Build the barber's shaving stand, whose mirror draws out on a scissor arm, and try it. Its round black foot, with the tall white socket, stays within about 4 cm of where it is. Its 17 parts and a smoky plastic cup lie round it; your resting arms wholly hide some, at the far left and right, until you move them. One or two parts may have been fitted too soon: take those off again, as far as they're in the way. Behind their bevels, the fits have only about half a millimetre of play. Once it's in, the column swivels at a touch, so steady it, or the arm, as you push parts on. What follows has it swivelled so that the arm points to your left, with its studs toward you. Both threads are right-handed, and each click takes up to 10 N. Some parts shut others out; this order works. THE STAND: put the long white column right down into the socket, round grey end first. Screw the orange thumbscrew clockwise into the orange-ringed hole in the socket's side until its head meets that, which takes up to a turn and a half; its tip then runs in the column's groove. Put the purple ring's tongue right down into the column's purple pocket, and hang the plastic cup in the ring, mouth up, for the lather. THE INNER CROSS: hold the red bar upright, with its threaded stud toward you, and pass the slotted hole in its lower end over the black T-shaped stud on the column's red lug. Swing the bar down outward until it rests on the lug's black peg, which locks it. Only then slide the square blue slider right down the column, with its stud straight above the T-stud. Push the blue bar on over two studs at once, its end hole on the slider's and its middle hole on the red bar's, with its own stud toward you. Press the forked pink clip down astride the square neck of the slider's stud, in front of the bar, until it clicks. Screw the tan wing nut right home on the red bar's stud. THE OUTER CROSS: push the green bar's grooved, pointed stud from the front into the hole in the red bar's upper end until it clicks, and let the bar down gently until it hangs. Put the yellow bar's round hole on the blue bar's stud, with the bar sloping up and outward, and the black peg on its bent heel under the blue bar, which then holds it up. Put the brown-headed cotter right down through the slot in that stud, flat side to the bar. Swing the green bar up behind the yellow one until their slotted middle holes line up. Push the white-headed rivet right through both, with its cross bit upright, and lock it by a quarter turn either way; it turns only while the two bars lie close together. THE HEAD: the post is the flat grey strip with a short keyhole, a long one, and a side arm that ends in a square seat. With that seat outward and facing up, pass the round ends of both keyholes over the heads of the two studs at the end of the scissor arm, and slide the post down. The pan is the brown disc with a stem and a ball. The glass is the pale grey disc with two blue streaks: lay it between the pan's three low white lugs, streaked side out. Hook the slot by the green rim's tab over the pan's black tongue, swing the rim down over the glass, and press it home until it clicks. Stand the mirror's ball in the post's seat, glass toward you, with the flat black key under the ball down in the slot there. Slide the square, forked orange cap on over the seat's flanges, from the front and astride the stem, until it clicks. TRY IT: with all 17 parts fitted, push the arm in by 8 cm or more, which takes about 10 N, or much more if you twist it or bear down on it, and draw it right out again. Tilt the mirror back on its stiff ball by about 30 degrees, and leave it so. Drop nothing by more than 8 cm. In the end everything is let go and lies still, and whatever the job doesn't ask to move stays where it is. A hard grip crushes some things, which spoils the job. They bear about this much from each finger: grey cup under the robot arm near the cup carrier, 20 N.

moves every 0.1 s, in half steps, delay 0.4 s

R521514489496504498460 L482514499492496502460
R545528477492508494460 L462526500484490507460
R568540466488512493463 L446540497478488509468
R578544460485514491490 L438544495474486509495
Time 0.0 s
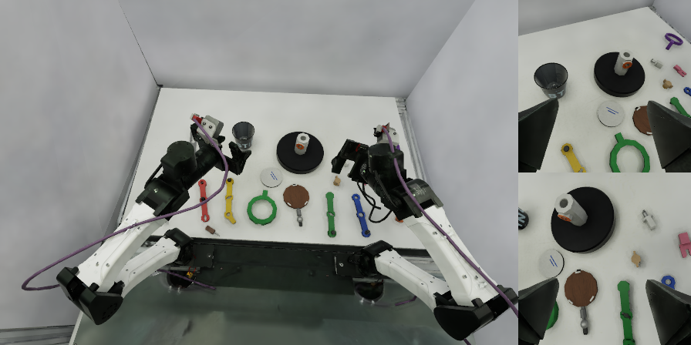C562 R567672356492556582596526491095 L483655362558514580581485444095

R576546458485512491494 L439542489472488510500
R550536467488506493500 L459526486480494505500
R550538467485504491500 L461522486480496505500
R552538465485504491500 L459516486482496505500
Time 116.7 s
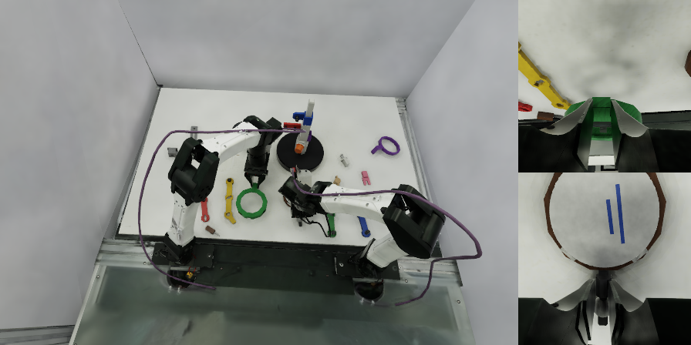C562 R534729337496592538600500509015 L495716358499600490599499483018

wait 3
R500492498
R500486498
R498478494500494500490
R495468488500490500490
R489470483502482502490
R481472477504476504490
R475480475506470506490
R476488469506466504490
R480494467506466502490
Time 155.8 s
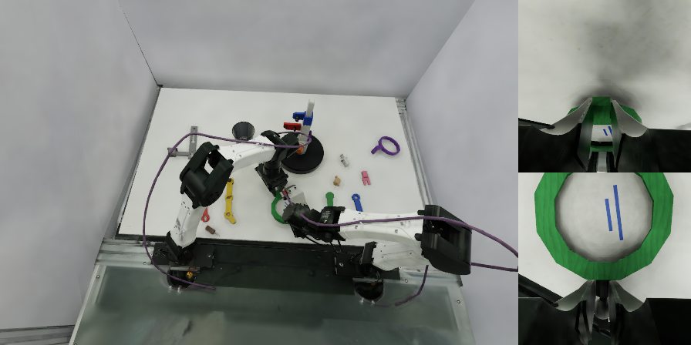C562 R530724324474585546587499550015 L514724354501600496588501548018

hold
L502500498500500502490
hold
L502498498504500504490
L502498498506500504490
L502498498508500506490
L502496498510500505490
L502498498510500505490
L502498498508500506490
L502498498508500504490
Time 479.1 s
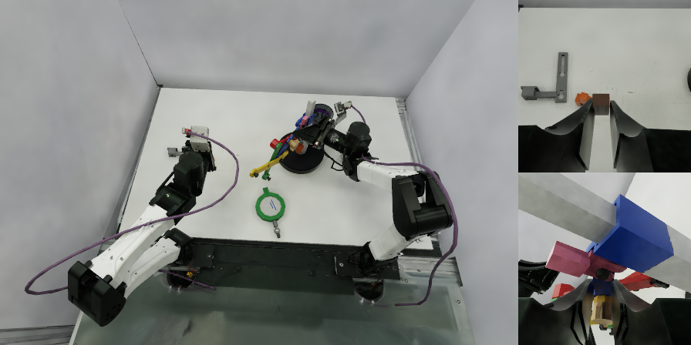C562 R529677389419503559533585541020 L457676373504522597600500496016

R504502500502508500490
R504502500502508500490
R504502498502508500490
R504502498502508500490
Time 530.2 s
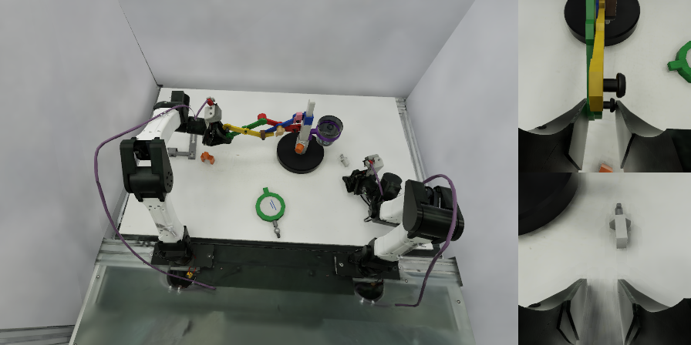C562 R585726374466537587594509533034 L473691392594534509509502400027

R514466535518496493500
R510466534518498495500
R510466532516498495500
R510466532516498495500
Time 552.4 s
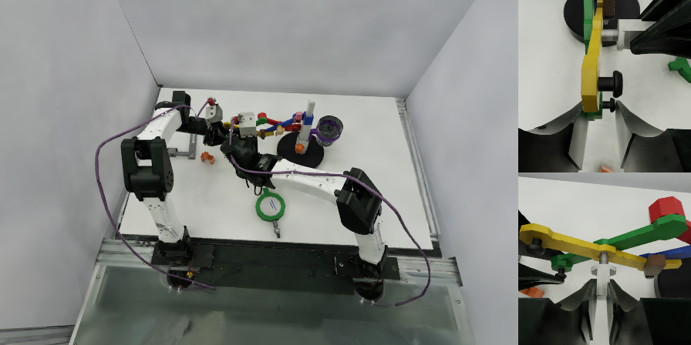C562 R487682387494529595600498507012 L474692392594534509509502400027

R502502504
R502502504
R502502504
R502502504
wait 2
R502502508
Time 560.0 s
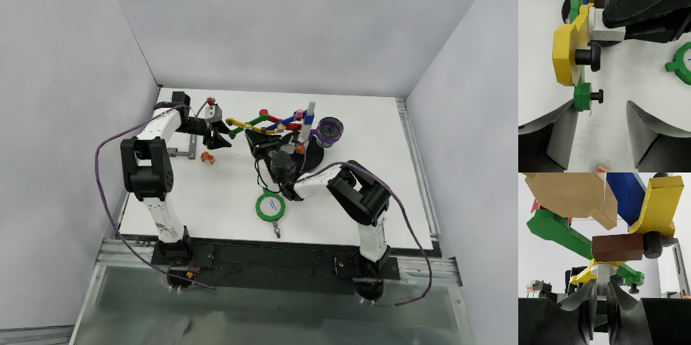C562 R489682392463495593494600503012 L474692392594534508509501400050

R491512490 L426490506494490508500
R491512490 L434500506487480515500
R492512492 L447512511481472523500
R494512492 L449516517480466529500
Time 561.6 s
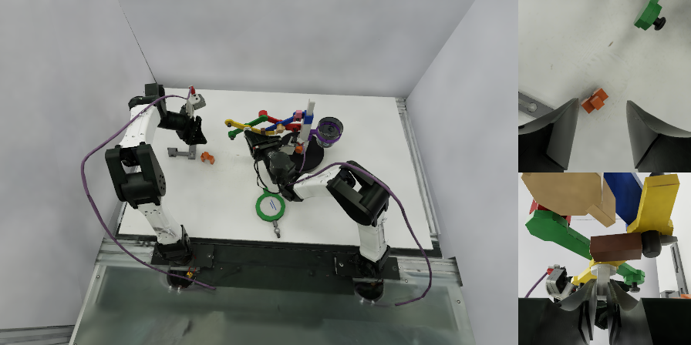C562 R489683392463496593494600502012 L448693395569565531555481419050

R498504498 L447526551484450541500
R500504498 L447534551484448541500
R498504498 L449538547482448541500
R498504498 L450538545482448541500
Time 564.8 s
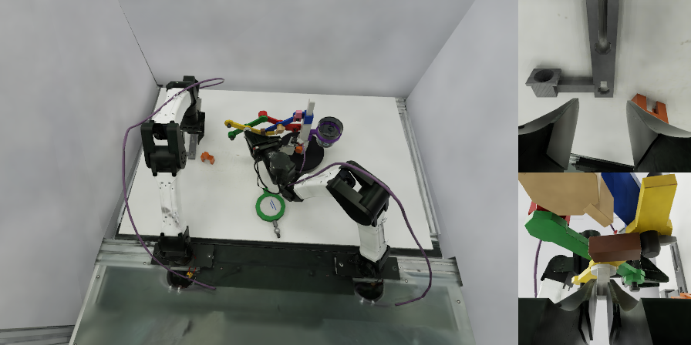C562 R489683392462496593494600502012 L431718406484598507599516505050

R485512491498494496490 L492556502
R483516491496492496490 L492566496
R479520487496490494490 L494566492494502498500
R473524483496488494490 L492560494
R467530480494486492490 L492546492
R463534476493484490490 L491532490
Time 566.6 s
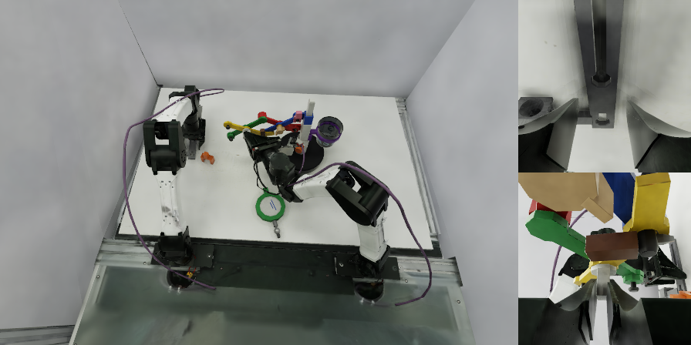C562 R488683391462496592494600502012 L429729407484598508599516505050

R484512497498494498490
R488512499498496498490
R490508503498498498490
R494504506500500500490
R498502508500502502490
R501500510500504502490
R501500510
R501500510
R501500510
R501500510
R501500510
R501500510
R501500510
R500500508
R500500506
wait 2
L500498500500500500485
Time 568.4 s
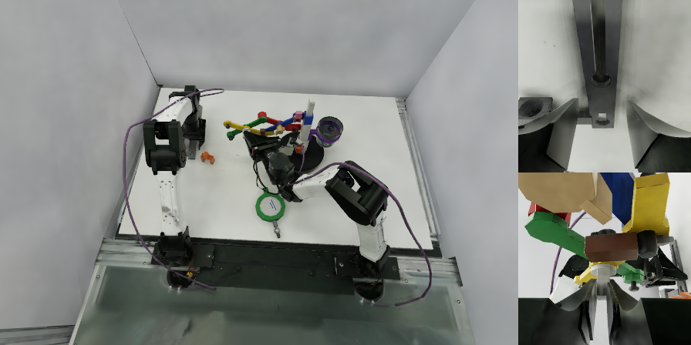C562 R488683392462496593494600502012 L429729407484598508599516504050

L500498500500500500485
L500498500500500500489
hold
hold
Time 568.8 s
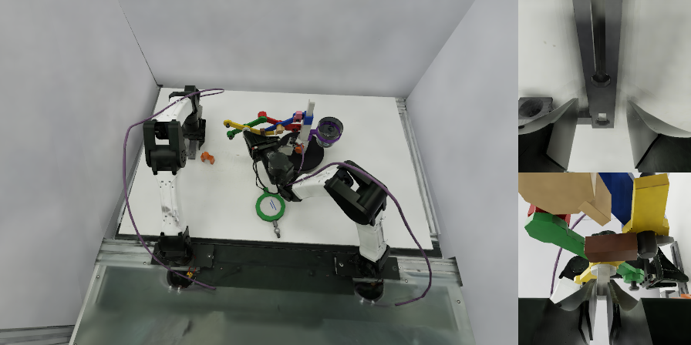C562 R488683392463496593494600502012 L429729407484598508599516504049

hold
L498502502
L500504502
L500504502502500500464
L500504502500500500464
L500502502502500500474
L500502502502500500474
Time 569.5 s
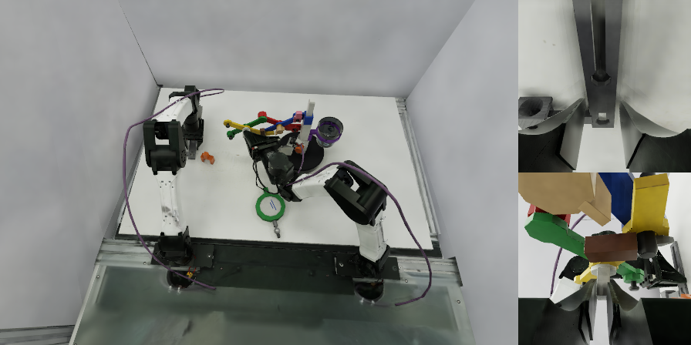C562 R488683392463496593494600502012 L429729407484598507599516504036

L500504502502500500474
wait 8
R490504493500496498490 L500502502500500500514
R481506485500490498490 L500502502500500500507
R473508479498486498490 L500504500500500500506
R462510474498482496490
R454514467498478496490
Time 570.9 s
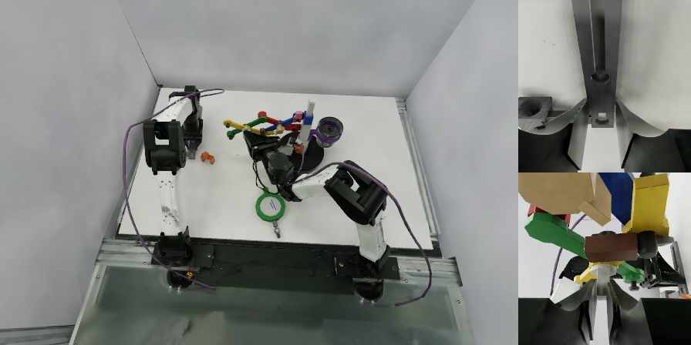C562 R488683392463496593494600502012 L429729407484598507599516504028

R446516461498474494490 L500498504
R448514459498474494490 L500498504
R448514459498474494490 L500498504
R450512459498474496490 L500498504
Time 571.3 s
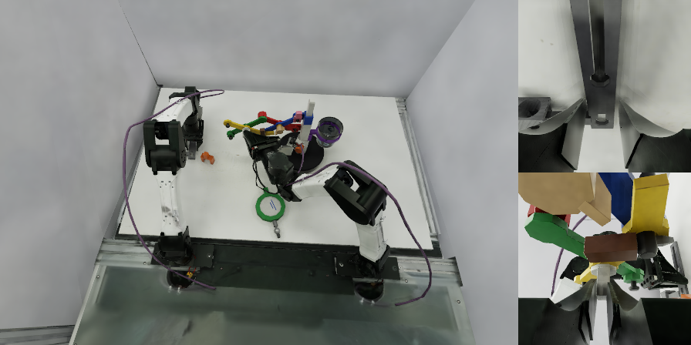C562 R488683392463496593493600502012 L429730407484598507599516504034

R450512459498474496490 L500498504
R450512459498474496490 L500498504
R450512459498474496490 L500498504502500500466
R450512459498474496490 L500498504502500500466
R450512459498474496490 L500498504502500500474
R450512459498474496490 L500498502502500500474
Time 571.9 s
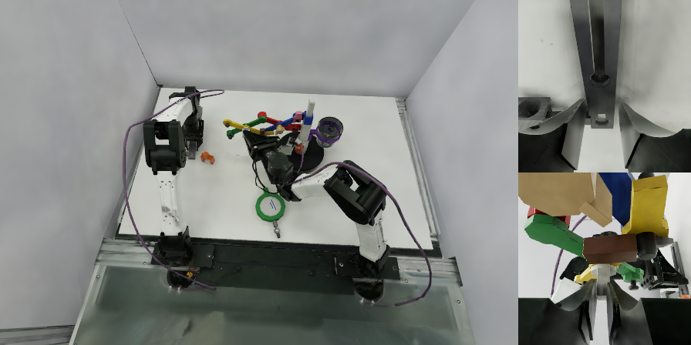C562 R487683392463496593493600502012 L429730407484598507599516504034

R450512459498474496490 L500498502502500500474
R460510468498480496490
R468508474498484498490
R473506479498488498490
R473506479500488498490
R479506483500490498490
R483504487500492498490
R487504491498494498490
R492502494500496500490
R496502498500500500490
R498502498
hold
R498502498
R498502498
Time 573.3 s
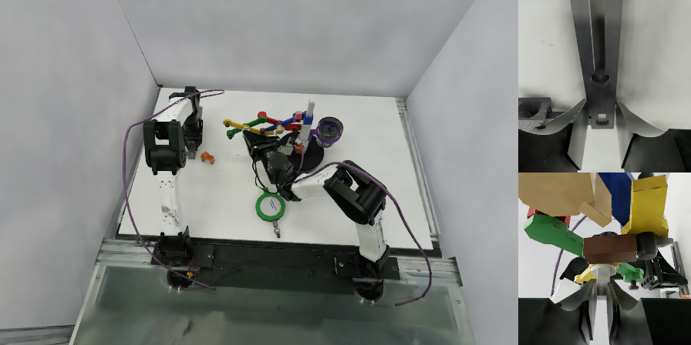C562 R487683392463496593493600502012 L429730407484598507599516504028

R498502498
R498502498
R496502496
R498502498
R498500498
R498502498
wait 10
R498500502498502500490 L498480500
R496500506498504500490 L500462500
R497500514498508500490 L500432498
R497498520500510500490 L502404498
R497498516500508500490 L500406494
R499498516500508500490 L499398484514502499490
R497498518498510500490 L498398468526504497490
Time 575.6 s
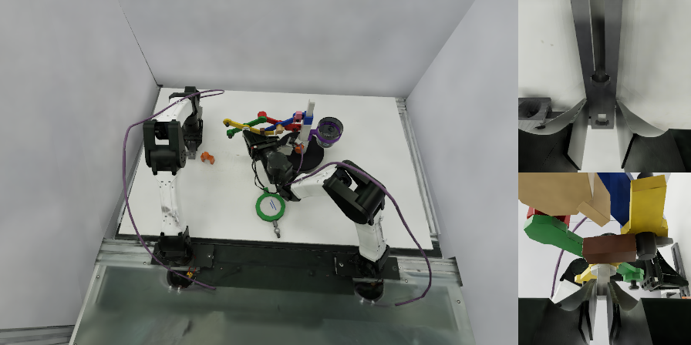C562 R487683393465496593493600502012 L429730407484598508599515504028

R497498522498512500490 L502400462536508496490
R497498524498512500490 L507400476548510495490
R499498522498512498490 L510412493554510495490
R499500522500512498490 L514428501554510495490
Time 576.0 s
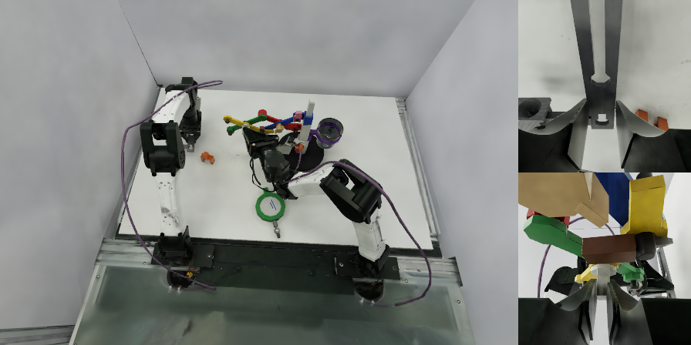C562 R487683396469495595492600503012 L430719409485598514599514505028

R499498516500508500490 L520440503554512493490
R498500508 L526442505556512493490
L532442506558512495490
L537438510560512495490
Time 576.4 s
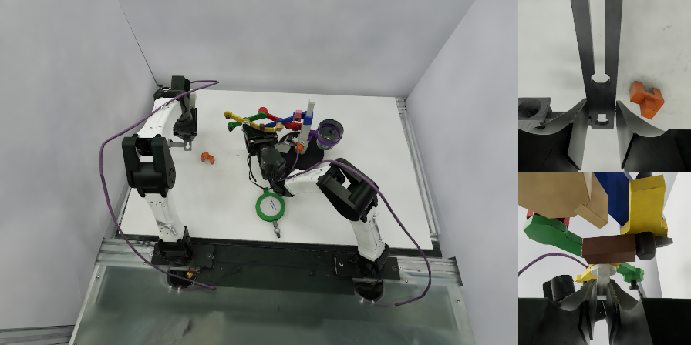C562 R487683399475496597492600503012 L431704402489593536599510505028

L545440514562512495490
L553444515562514493490
L555448513562512493490
L559448515562510493490
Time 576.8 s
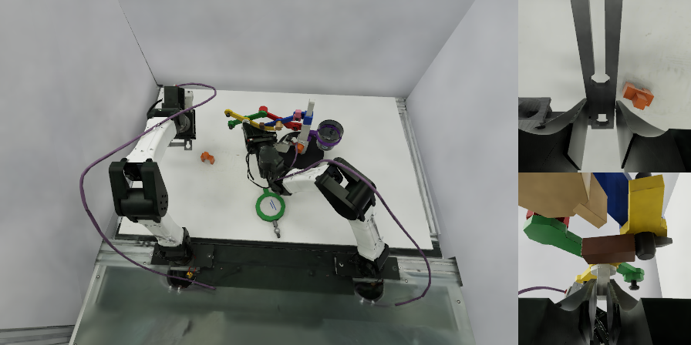C562 R487683401478495597492600503012 L433697399493581559600506504028

L563448515562508491490
L565446514564506490490
L561450515561504489490
L559450513561502489490
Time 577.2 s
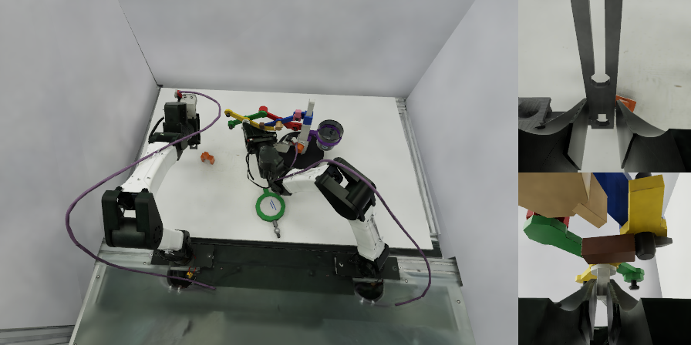C562 R487683401478495598492600503012 L440692396500562578600503498028

L555450515559500489490
L553450513557498489490
L549450513553498489490
L545452512551496487490
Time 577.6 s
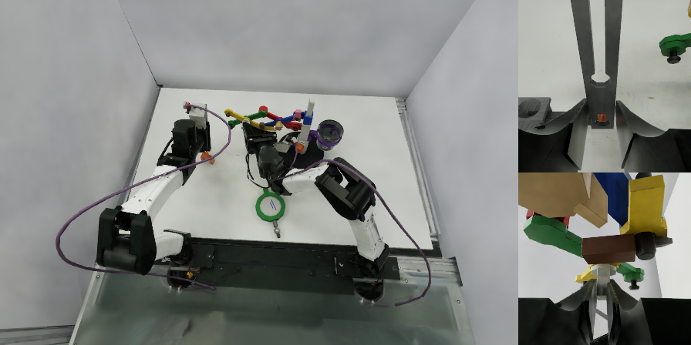C562 R487683401478496598492600503012 L451689394509541591600501490028

L537458512543496490490
L533470510538494492490
L529478508532494492490
L526480507530494494490
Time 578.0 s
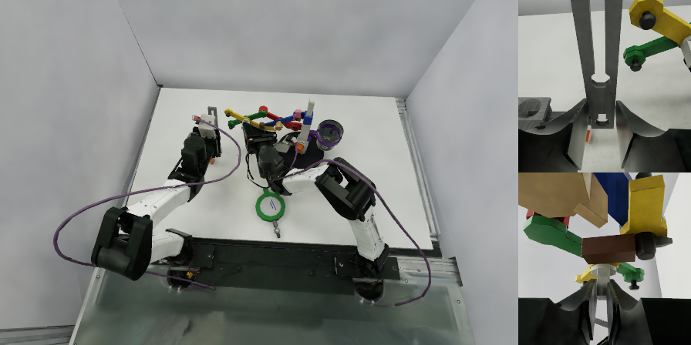C562 R487683401478496598492600503012 L461687393514519597599500486028

L525484517526496497490
L521486525524496497490
L515486525518496499490
L509486526512496499490
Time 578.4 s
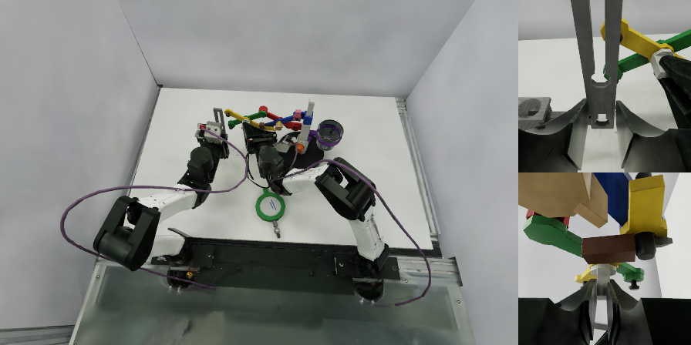C562 R487683401478496598492600503012 L467685393516503599599498484028

L507482526510496499490
L506482530508496500490
L506488534506496500490
L506484538506496500490
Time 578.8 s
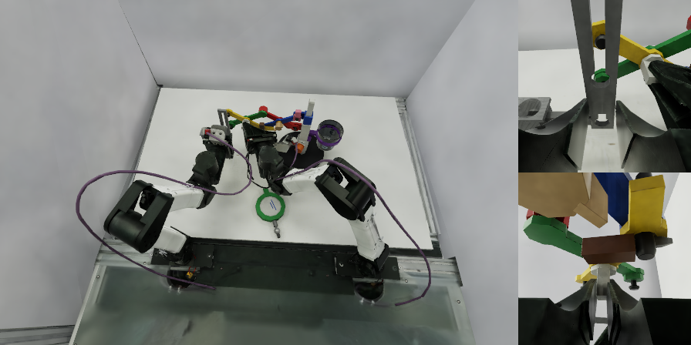C562 R487683401478496598492600503012 L470685394516495599599498484028

L508480538506496500490
L506482534506496500490
L502484528504496500490
L499488524
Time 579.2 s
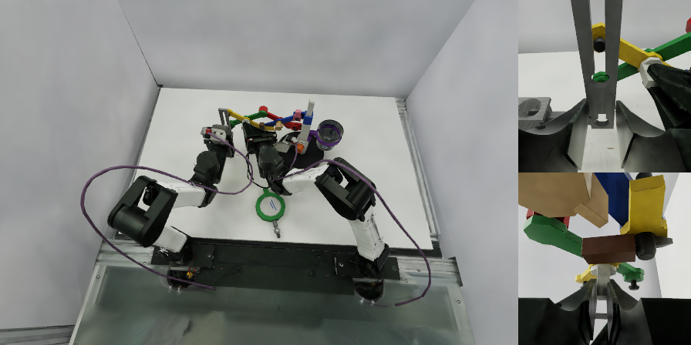C562 R487683401478496598493600503012 L471685396516493599599498484028

L499488522
L499488522
L501488522
L499492518
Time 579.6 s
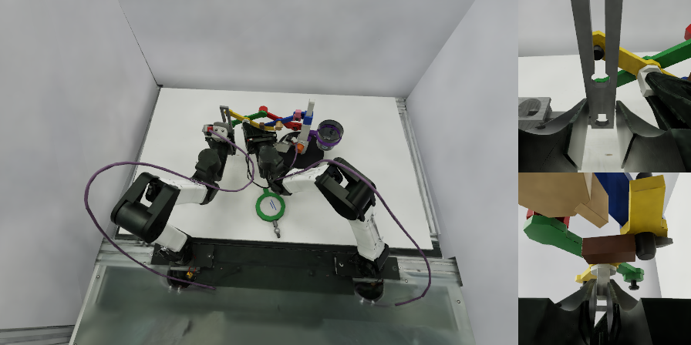C562 R487683401478496598493600503012 L472684398516492598599498484028

L499498510
L496502504
hold
hold
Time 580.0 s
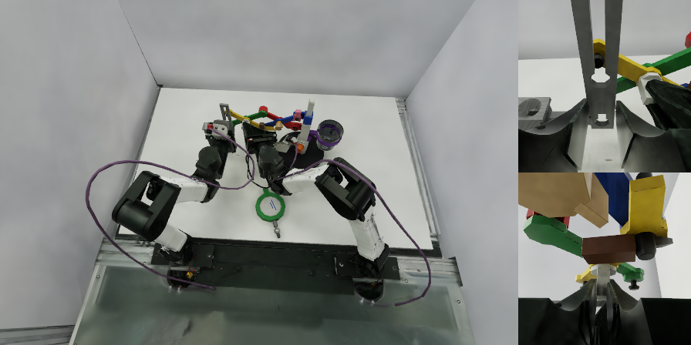C562 R487683401478496598493600503012 L472683400515491598599497485028

hold
hold
hold
L500500504
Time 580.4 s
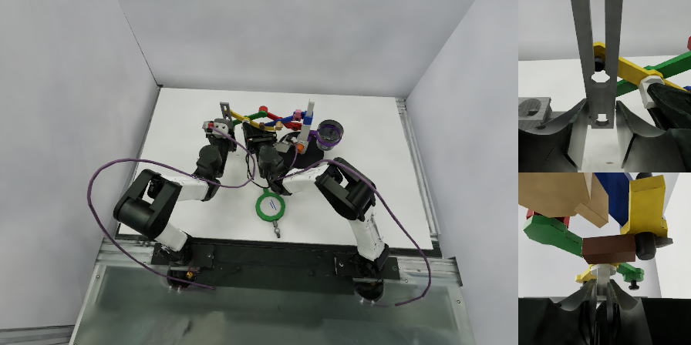C562 R487683401478496598493600503012 L472683400515491599599498485028

L501502510
L499502516
L499502518500500498490
L499498512
L502494504
L504494500
L506494500
L506494500
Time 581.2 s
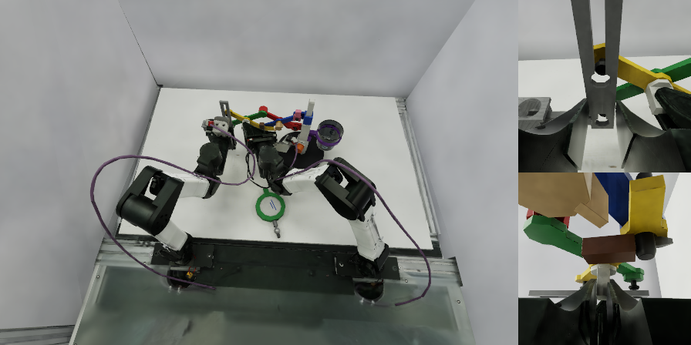C562 R487683401478496598493600503012 L471684403513492599599498487028

L506494500
L504494500
L504494500
L504496500
L504496500
L504494500
L504496500
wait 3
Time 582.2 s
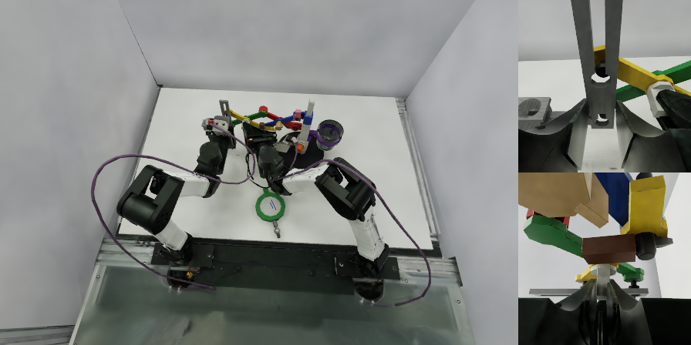C562 R487683401478496598493600503012 L471684403513492599599498487028

hold
hold
hold
hold
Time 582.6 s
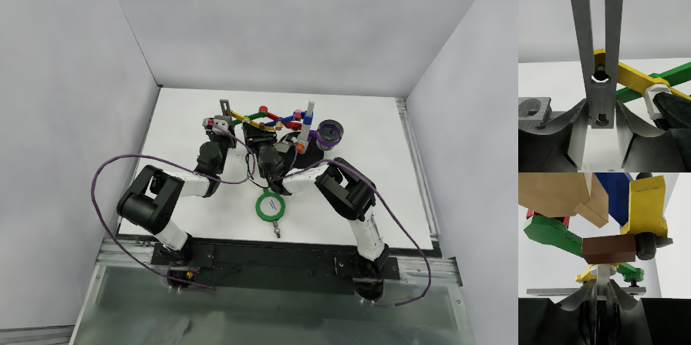C562 R487683401478496598493600503012 L472683404514491599599497486028

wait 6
L500502500
L500502504
L500502506
L501502510
L502502508
L502502508
L500502508
L500502508
L500502508
L500502508
L500500504
hold
hold
hold
L500498504502502500490
L500496504
L500494506
L500492506502502498490
L500492506
L500492506
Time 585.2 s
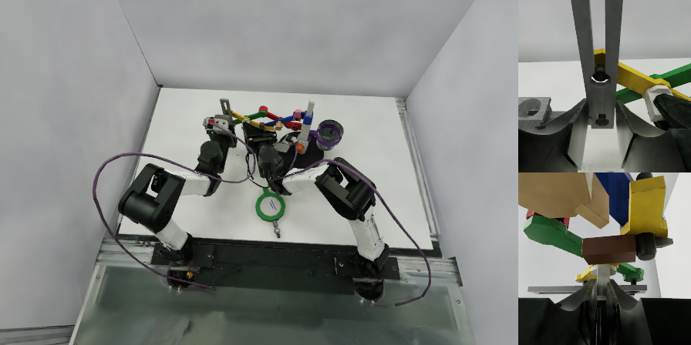C562 R487683401479496598493600503011 L472683404514491599599497486028

L500492506
L500492506
L500492506
L500492506
L500492504
L500492504
L502490506504504498490
L502490508504504498490
L502490508
L502490508
R500500496 L502490506
R500500496 L502488506
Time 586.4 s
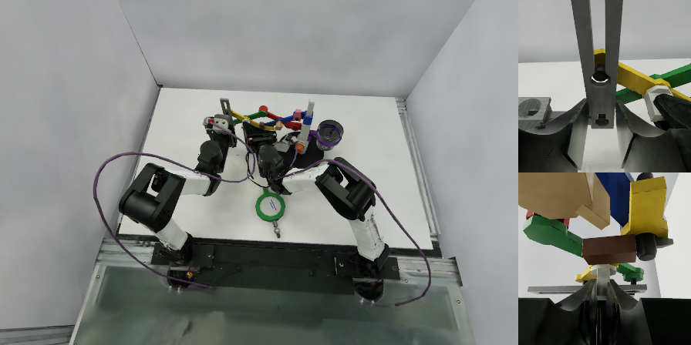C562 R487683401479496598493600503011 L472683405514491599599497486028

R500500494 L502490506
R500500494 L502490504
R500500494 L502490504
R500500494 L502490504
R500500494 L502488506
R500500494 L502488508504504498490
R500500494 L502488508504504498490
R500500494 L504488508504504498490
R500500494 L504488506
R500500494 L502488506
R502500494 L502488506
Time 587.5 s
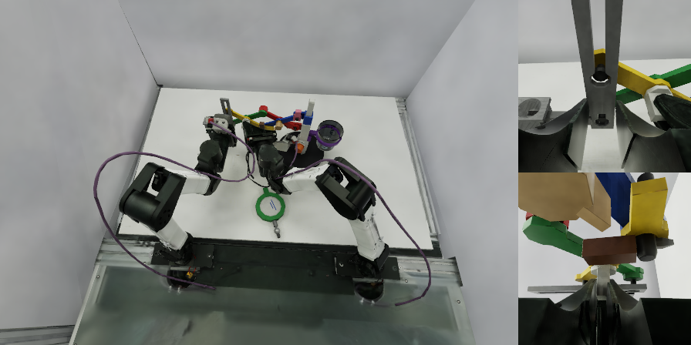C562 R487683402478496598493600502011 L472683405515491598599497485028

R502500494 L502488506
R500500494 L504488506
R500500494 L504488506
R502500494 L502492500
R502500494 L500494496502502500490
R500500494 L500494494
R500500494 L499498490
R502500494 L497500484500504500490
R500500494 L497500484
R500500494 L497502484
R502500494 L497502484
R502500494 L497500484
R502502494 L497502484
R500500494 L497502484
R500500492 L497502484
R500500494 L497502484
R502500494 L497502484
R502500494 L497502484
R500500494 L497502484
R500500492 L497500484
R502500494 L497500484
R502500494 L497500484
R502500494 L497502484
R500500492 L497500484
R500500494 L497500484
R502500494 L497502484
R502500494 L497500484
R502500494 L497502484
R502500494 L497500484
R500500492 L497500484
R500500492 L497502484
R502500494 L497500484
R502500494 L497500484
R502500494 L497502484
R502500494 L499502488
R502500494 L500504492
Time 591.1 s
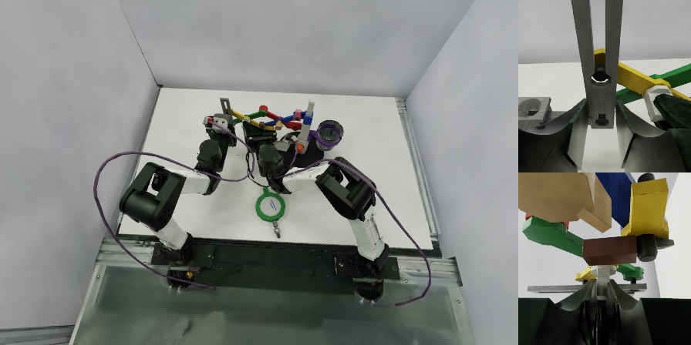C562 R487683402478496598493600502011 L472683405516491598599497484028

R502500494 L502506498
L502504498
hold
hold
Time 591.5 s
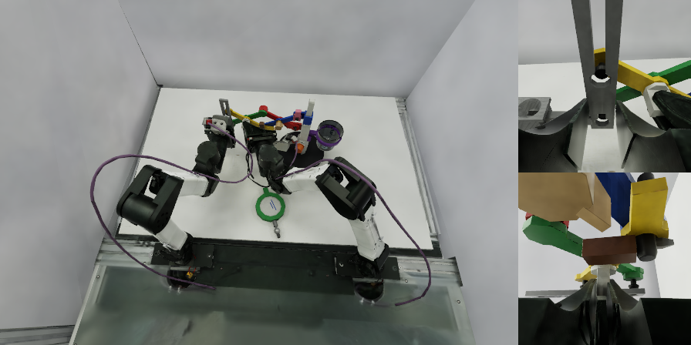C562 R487683402478496597493600502011 L471683404517490598598497483028

hold
hold
L502500504500496500490
L503500510500492498490
